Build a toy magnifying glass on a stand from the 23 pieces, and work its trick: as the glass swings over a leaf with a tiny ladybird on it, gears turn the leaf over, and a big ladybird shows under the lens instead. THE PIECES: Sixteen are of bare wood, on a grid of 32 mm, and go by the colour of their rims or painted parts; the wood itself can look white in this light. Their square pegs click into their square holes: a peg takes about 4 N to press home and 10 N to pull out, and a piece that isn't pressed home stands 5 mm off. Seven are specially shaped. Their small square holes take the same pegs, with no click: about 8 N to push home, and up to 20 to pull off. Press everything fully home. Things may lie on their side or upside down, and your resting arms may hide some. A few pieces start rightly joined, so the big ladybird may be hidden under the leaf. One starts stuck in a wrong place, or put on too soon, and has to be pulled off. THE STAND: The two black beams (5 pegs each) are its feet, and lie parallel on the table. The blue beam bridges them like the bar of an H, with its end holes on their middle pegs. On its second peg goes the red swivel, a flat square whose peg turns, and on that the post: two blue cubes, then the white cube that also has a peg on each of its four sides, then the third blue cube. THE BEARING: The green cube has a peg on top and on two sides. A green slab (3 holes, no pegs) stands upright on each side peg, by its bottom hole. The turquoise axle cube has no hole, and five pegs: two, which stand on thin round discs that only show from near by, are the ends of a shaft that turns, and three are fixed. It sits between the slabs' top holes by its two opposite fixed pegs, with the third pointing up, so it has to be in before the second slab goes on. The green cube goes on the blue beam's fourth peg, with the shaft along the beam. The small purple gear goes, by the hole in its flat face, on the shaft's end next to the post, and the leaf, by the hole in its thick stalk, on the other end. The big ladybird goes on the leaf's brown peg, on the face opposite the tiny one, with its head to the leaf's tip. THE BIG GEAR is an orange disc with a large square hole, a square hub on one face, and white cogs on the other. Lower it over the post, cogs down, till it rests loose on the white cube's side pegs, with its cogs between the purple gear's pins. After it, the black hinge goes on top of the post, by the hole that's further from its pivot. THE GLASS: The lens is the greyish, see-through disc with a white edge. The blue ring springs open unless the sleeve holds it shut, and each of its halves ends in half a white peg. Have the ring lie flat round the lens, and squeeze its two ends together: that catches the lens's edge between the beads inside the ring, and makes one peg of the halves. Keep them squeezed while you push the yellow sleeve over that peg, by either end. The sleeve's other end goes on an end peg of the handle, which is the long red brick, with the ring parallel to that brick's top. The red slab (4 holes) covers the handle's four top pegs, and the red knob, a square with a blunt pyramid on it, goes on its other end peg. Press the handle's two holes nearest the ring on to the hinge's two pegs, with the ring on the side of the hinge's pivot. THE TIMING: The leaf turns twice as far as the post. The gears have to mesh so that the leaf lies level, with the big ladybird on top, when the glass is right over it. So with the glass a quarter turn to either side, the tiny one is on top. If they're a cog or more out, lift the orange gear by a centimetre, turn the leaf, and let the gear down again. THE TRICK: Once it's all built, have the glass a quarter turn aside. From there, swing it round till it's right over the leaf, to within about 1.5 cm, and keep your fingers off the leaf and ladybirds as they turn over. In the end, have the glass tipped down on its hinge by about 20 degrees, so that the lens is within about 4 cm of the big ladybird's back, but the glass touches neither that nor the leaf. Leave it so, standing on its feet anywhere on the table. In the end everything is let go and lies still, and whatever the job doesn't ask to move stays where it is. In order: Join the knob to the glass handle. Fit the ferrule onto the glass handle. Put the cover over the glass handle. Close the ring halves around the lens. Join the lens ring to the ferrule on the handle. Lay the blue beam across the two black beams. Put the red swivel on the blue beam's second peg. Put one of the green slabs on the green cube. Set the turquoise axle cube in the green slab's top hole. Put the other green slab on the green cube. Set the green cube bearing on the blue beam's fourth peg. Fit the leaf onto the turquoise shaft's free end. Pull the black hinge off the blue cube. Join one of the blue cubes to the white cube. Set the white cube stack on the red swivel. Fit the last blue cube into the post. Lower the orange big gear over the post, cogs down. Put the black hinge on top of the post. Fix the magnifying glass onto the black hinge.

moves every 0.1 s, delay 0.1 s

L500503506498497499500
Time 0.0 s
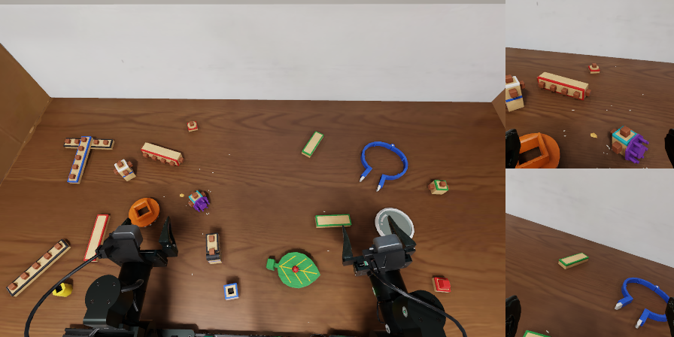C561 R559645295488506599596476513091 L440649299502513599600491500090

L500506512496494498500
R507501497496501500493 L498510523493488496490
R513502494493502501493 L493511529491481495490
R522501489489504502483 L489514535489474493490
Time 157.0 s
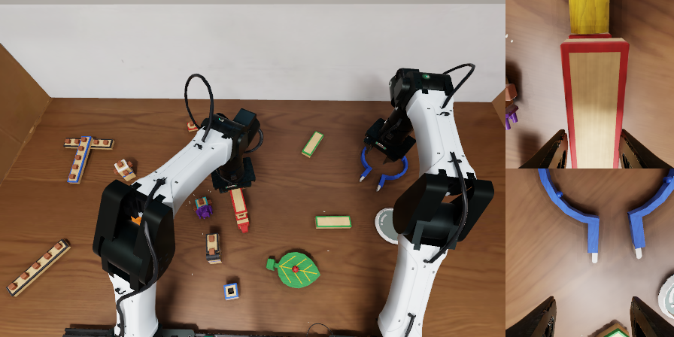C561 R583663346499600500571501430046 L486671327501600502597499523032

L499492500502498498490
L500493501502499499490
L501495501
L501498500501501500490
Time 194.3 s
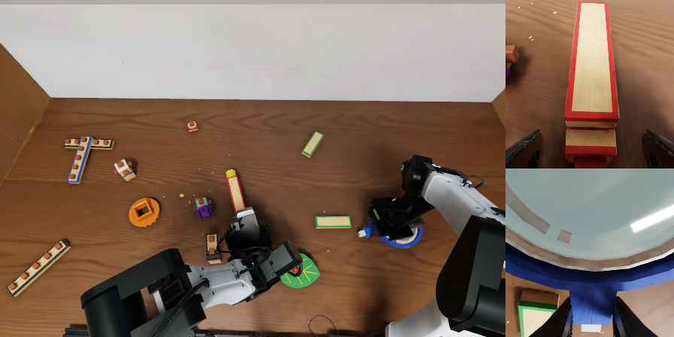C561 R575682300474596492523498403023 L491682309479549585596496526061

R503488510505500499490 L496507509499501503500
R504488510505500499490 L497505508
R504488510505500498490 L497506507498501502500
R504488510505500498490 L498505504
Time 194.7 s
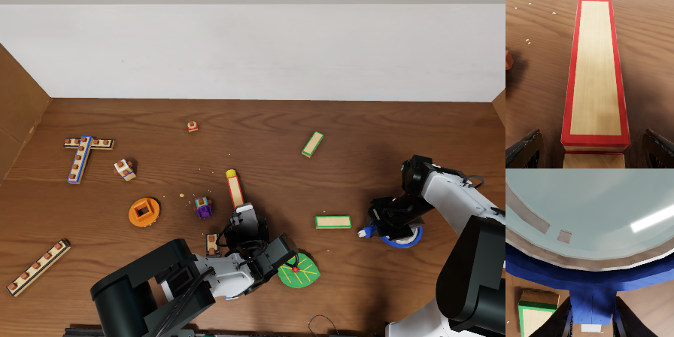C561 R575682300474596492523498403023 L489684312478548585596497526061

R504488510505500499490 L498505504
R503488510505500499490 L499505505
R503488510505500499490 L497506506
R504488510505500499490 L498505504
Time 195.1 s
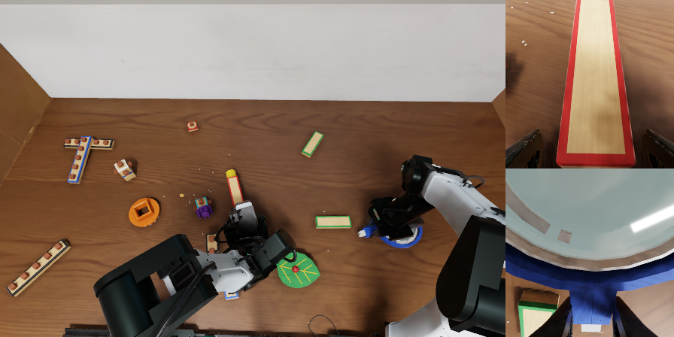C561 R575682300474596492523498403023 L489685314478549585597498526061

R504488510505500498490 L499503501
R504488510505500498490
R504488510505500499490
R503488510505500499490
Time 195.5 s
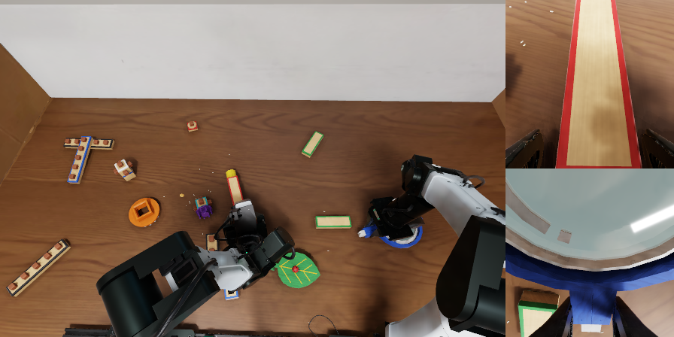C561 R575682300474596492523498403023 L489686315478549584597499526061

R503488510505500499490
R504488510505500499490
R504488510505500498490
R504488510505500498490
R504488510505500499490
R503488510505500499490
R503488510505500499490
R504488510505500499490
R504488510505500498490
R504488510505500498490 L500500500500500500460
R504488510505500499490 L500501500500501500460
R503488510505500499490 L500500500500500500460
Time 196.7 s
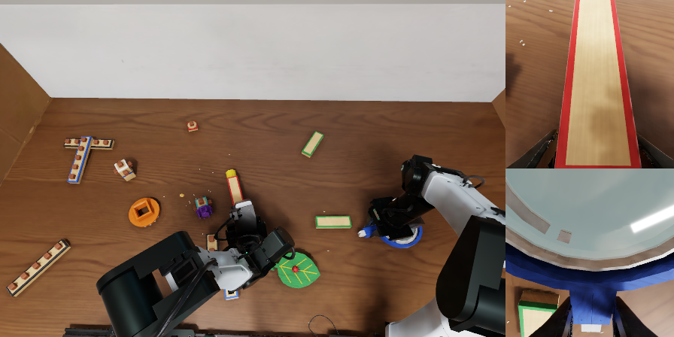C561 R575682300474596492523498403023 L489686315478549584597499525036

R503488510505500499490 L500500500500500500469
R504488510505500499490 L500500500500500500469
R504488510505500498490 L500500500500500500469
R504488510505500498490
R504488510505500499490
R503488510505500499490
R503488510505500499490
R504488510505500499490
R504488510505500498490
R504488510505500498490
R504488510505500499490
R503488510505500499490
R503488510505500499490
R504488510505500499490
R504488510505500498490
R504488510505500498490
R505486513506500498490 L503486502501500499490
R505484517507500498490 L506472505502500497490
R505484517507500498490 L508458503500502497490
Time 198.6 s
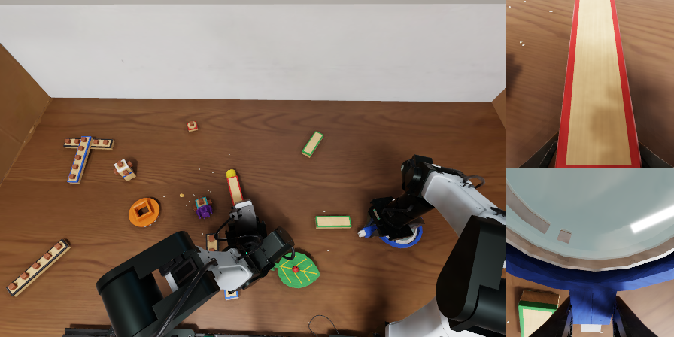C561 R575682301474596492523498403024 L488686314478550584597500525032

R505485515506500498490 L512446503499504496490
R504487512505500499490 L519436502497510495490
R503487511505500499490 L523433500493515495490
R503488511505500499490 L524437495490519497490
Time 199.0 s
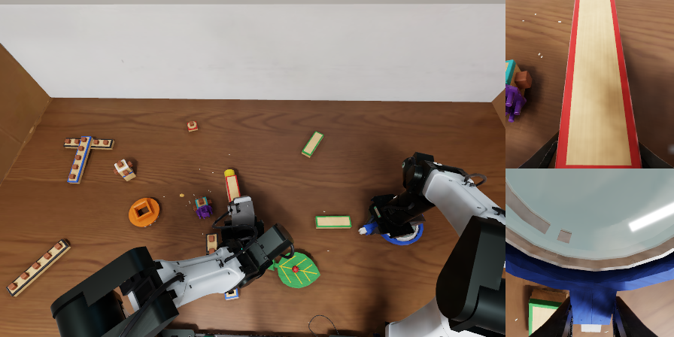C561 R576682302474596493523499403024 L487676311480558579598508519032

R504488510505500499490 L525441493488522497490
R504488510505500499490 L525446491488524497490
R504488510505500499490 L525448490488525496490
R504488510505500498490 L525450489489527495490
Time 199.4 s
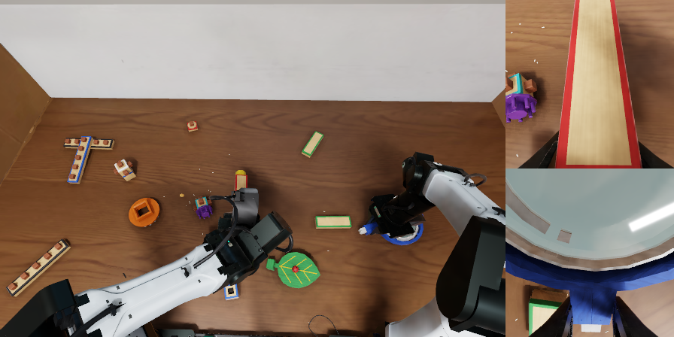C561 R576681302474596493523499403024 L490663306493571570599514496032

R504488510505500498490 L525451488489528494490
R503489509504500499490 L524454487490529493490
R503489508504500499490 L525455486491530492490
R503489508504500499490 L525459485493531491490
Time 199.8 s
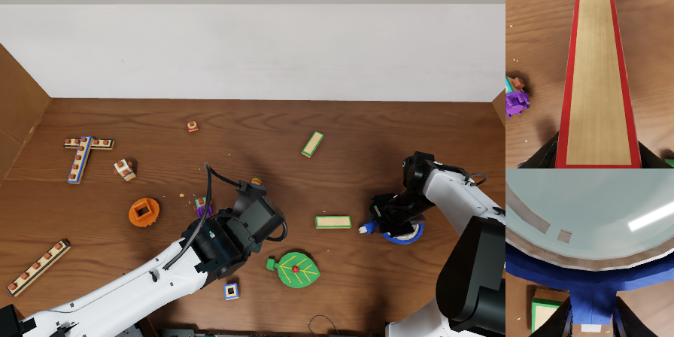C561 R576681303475597494523500403024 L494655301508583555594511469032

R503490507504500499490 L525460484494531490490
R503490507504500499490 L524463483495532489490
R503490507504500499490 L524465482495532488490
R503490507504500499490 L523472480496533487490
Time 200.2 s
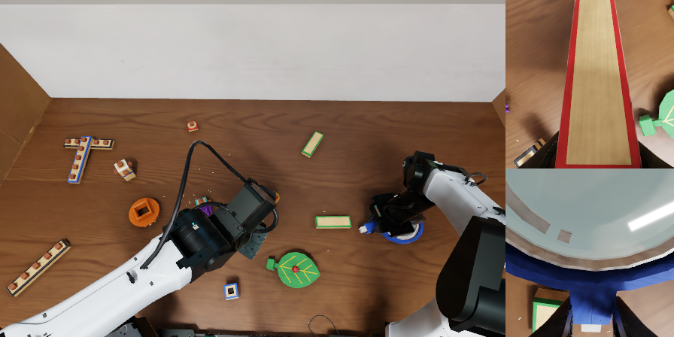C561 R576681303475597494523500403024 L497652296522588541584504446032

R503490507504500499490 L522478478496533486490
R503491506503500499490 L522480477497533484490
R502494504 L521483476498534483490
R501498502 L520489475499534482490
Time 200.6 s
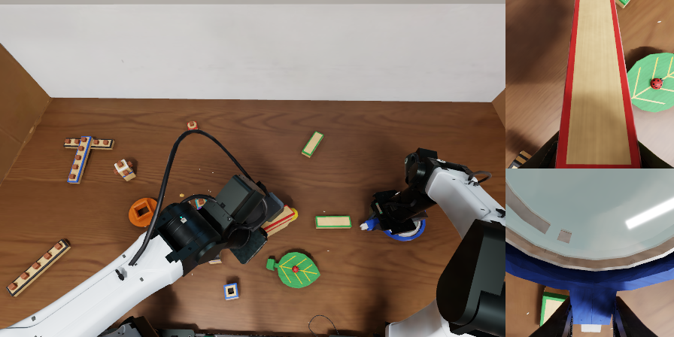C561 R576679304475597497524503403024 L501650290540589522562491422032

L521493474500533481490
R494500488496501502490 L520496473501532480490
R489501475492502504490 L519497474501531479490
R486490466490506506490 L517500476501527480490
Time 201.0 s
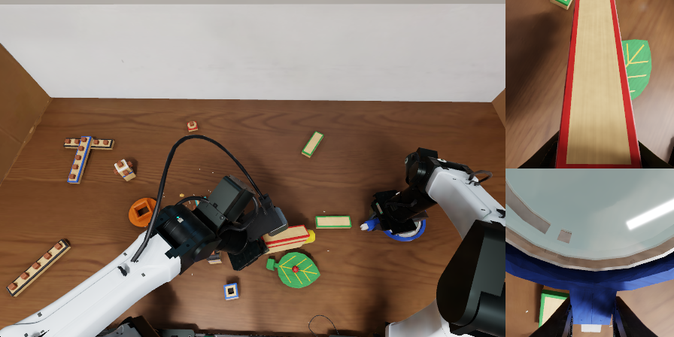C561 R576678303475597495523501403024 L505654284556583505536482408032

R483482460489509509490 L517502479500524481490
R478479456488512511490 L514501482500519484490
R475480452487514513490 L512500485500515487490
R473491451485515514490 L509495489500511490490
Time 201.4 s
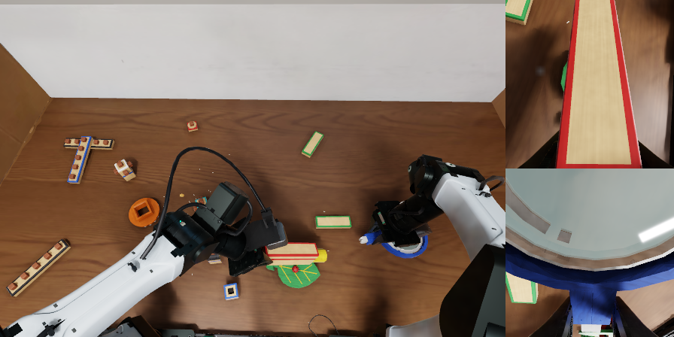C561 R570670291467593487518492402024 L508658279566575493515478403032

R473499455486514513490 L508491492500507492490
R470502469489511510490 L507490495500505493490
R467500479492507507490 L506490496499504493490
R470498488495505505490 L506490496499503494490
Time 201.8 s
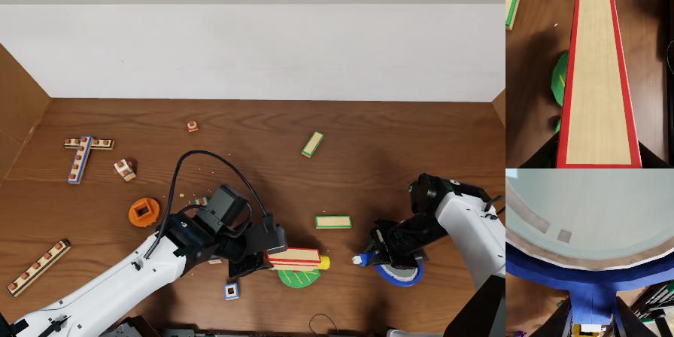C561 R562668279456588482508484402024 L509659278567573490509478403032

R473499490495504504490 L506490497499503494490
R483502492495504503490 L506490497500503494490
R490505492494504503490 L506490497500503494490
R494506492495503502490 L505490497500503494490
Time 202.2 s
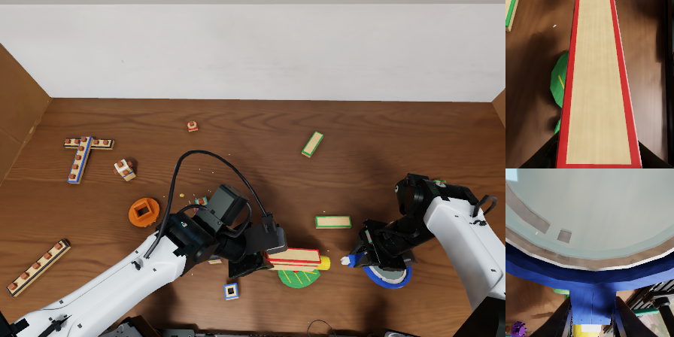C561 R556666279454587482507484402024 L509659278568573489508478403032

R495506492495502502490 L505491496499503495490
R495506492495502502490 L505490497499502495490
R495506492496501502490 L506490497499502495490
R496506492496501502490 L506490497499502495490
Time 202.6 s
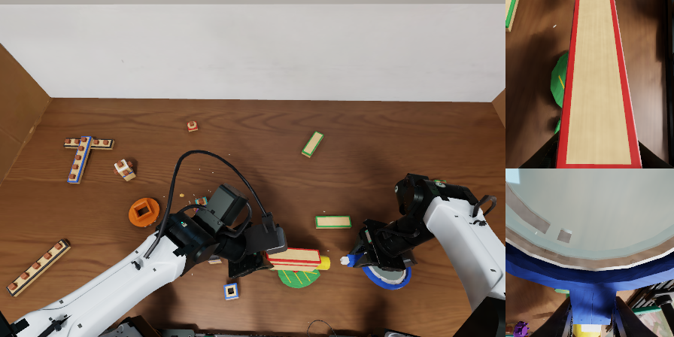C561 R556666279454587482505483402024 L509659278568573489508478403032

R496506492496501502490 L506490497499502495490
R496506492496501502490 L506490497499502495490
R496506492496501502490 L506490497499502495490
R496506492496501502490 L505491497500502495490
R496506492496501502490 L504492498500502496490
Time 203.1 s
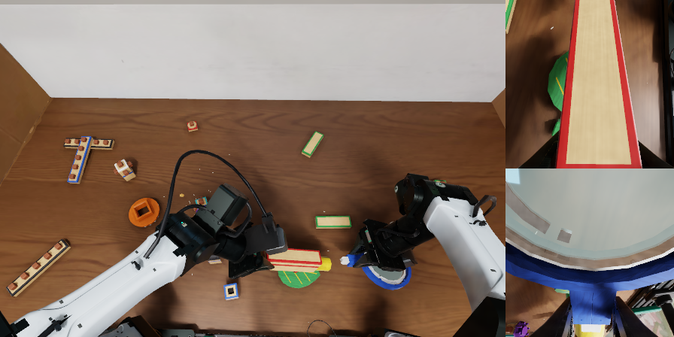C561 R556666278453587482505482402024 L509658277569572488507477403032

R496505495497501502490 L503493499500501497490
R497503497 L502494500
R498502499 L502495500
R499502499 L501495501
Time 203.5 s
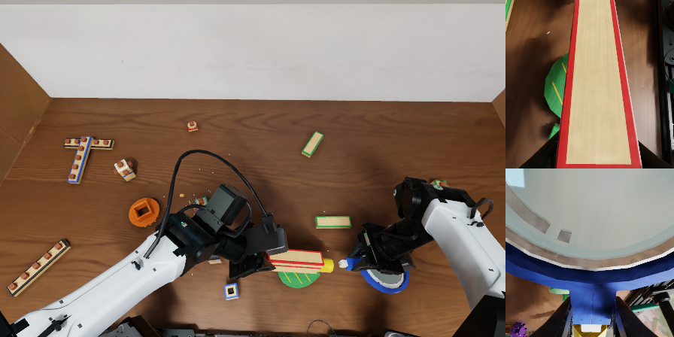C561 R555667277452585481505480402024 L510658277570570487506476403032

R499502499 L501495501
R499502499 L501495501
R500502499 L501495501
R500502499 L501495501
R500502499 L501495501
R500503499 L501496501
R499502499 L501496501
R500502499 L501496501
R500502499 L501496502
R500502499 L501494502503500498490
R500502499 L502491503503500498490
R500502499 L501492502503500498490
R500502499 L501493502503500498490
